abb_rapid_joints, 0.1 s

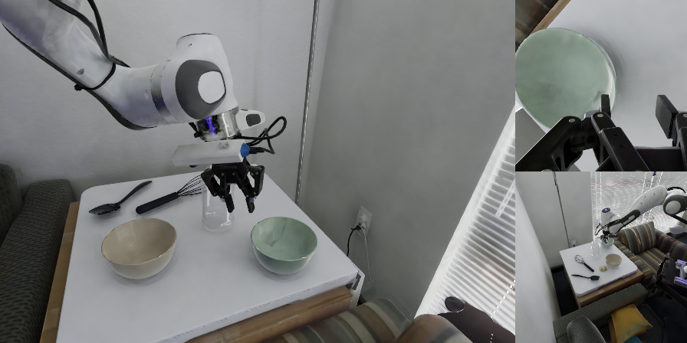R joints 2 54 -3 -76 -16 133 -5, 760 -49 137, 8 -25 -97, -23 94 -26, 45. Camera 324 -347 498, 76 46 -46, 54 -84 5
MoveAbsJ [2.3,53.8,-3.5,-75.8,-15.7,133.4,-4.8], vmax, fine, tool0;
g_MoveTo 45.3;

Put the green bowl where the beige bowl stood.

MoveAbsJ [0.0,59.0,-2.0,-68.3,-14.2,130.5,-8.8], vmax, fine, tool0;
g_MoveTo 45.8;
